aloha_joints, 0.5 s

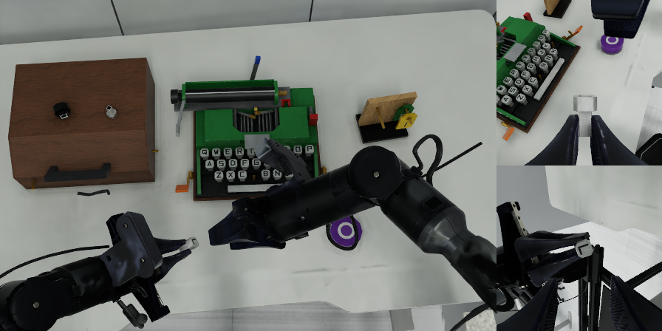R joints 32 85 -59 60 61 0, 198 -2 253, -12 82 -57, -3 -57 -82, 35. L joints -37 62 -33 -50 24 69, 193 68 211, 37 -69 -62, -91 -41 -8, 8. Camera 23 -17 946, 37 -2 -93, -7 -100 0
[-0.638, 1.085, -0.572, -0.881, 0.421, 1.212, 0.08, 0.564, 1.477, -1.038, 1.051, 1.059, 0.005, 0.35]

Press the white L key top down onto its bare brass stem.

[-0.958, 1.220, -0.427, -0.827, -0.379, 1.177, 0.00, 0.645, 1.572, -1.256, 0.762, 0.986, 0.828, 0.35]
